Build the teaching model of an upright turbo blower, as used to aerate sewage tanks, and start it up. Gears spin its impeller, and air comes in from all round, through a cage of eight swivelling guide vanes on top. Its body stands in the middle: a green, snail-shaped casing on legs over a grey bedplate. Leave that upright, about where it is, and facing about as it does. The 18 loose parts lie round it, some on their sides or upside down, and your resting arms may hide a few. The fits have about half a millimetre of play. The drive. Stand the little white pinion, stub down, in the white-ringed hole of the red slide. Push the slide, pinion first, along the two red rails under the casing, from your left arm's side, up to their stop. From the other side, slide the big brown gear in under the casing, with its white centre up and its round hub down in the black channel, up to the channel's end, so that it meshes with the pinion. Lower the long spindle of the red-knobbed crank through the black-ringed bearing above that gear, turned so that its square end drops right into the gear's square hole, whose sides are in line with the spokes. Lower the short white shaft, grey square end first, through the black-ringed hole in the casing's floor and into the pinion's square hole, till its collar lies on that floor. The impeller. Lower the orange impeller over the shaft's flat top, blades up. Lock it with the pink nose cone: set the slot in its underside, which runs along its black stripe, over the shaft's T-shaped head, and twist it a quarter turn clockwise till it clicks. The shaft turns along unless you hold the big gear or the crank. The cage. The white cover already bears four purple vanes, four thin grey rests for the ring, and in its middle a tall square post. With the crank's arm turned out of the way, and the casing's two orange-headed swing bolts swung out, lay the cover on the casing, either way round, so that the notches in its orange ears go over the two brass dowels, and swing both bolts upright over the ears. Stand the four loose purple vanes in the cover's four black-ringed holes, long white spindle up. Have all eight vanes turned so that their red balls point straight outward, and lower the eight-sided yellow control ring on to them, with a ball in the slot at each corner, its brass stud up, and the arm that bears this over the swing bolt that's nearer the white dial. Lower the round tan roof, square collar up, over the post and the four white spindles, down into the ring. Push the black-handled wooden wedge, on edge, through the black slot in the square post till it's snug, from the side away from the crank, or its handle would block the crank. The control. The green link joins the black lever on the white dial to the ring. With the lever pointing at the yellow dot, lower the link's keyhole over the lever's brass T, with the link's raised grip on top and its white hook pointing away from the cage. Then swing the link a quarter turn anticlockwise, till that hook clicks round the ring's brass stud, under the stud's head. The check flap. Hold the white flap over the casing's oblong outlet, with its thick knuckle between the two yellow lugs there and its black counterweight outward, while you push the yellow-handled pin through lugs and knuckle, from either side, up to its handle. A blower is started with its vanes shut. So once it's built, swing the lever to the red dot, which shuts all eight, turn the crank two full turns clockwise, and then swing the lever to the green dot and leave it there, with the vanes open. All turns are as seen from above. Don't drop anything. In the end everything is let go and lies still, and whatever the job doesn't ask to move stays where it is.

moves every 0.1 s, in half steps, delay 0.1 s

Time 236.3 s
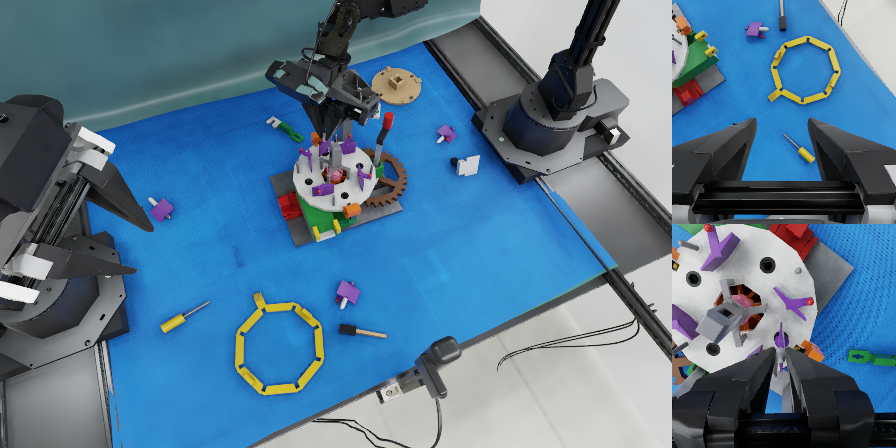C563 R497631359486596477417501555007 L455589285558581493479507403039

R501516496
R501514498
R501506498
R501504498
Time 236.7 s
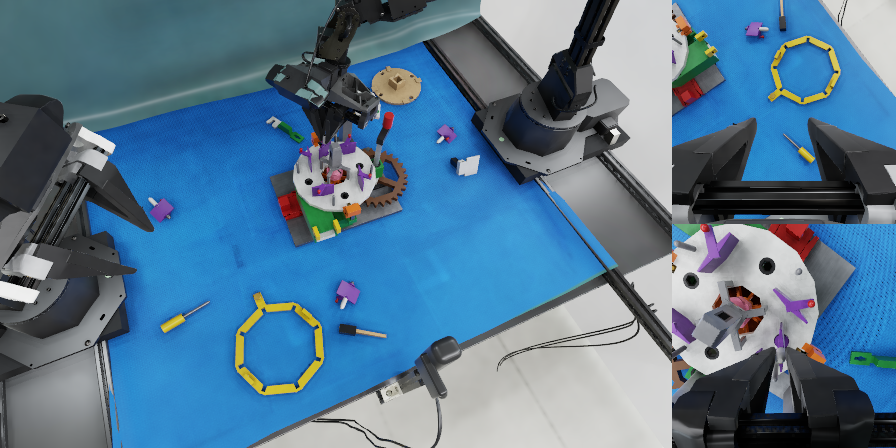C563 R497632359486596477417502556007 L455589285558581493479507403039

R501504498
R501504498
R501504498
R501504498
R502504499
R502504499
R501504498
R501504498
R502504499
R502504499
hold
R500500500
R500500500499500498526
R500502500499500498526
R502500499500500500519
R500494500
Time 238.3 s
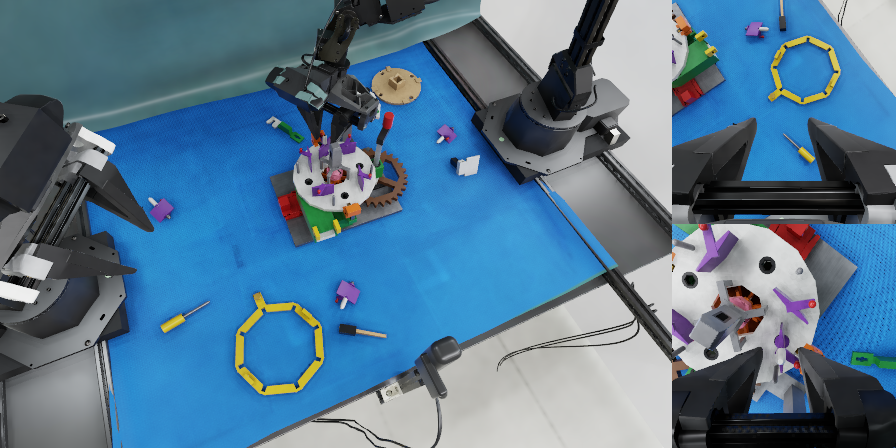C563 R497633359487596477417502556029 L455589285558581493479507403039

R500494500
R499492498
R500492500
R500494500
R499494498
R500494500
R500494500
R499496498
hold
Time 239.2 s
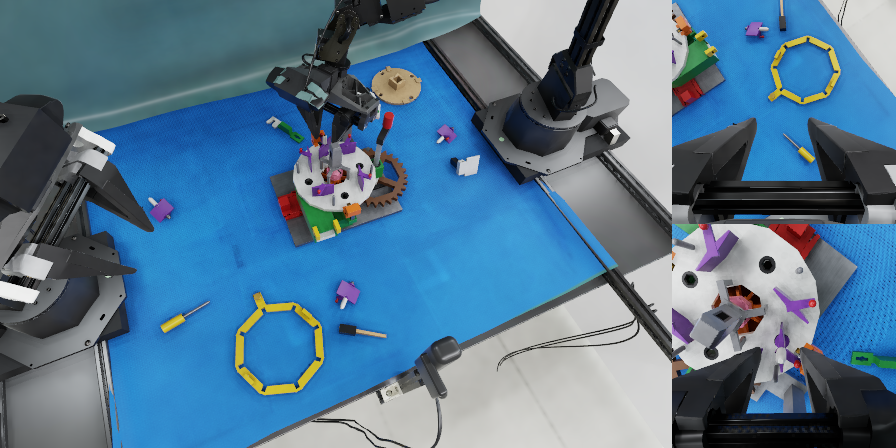C563 R497633359487596477417502556030 L455589285558581493479507403039

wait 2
R504476505 L515498508511504503500
R507454511 L527498515523508508500
R512430513501500504500 L541504520532514510500
R511416518503500510500 L546510516533518507500
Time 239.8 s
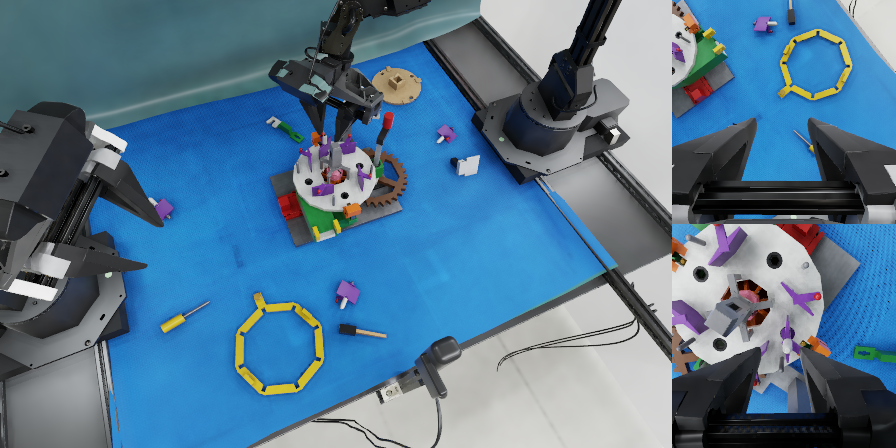C563 R499629360488596477417503555030 L457591287554584498476514404039

R508430514503500510500 L539508514526514505500
R514432515505500511500 L538510510524512504500
R523430515506498513500 L540512510524514504500
R529428515506498513500 L539512508523516502500
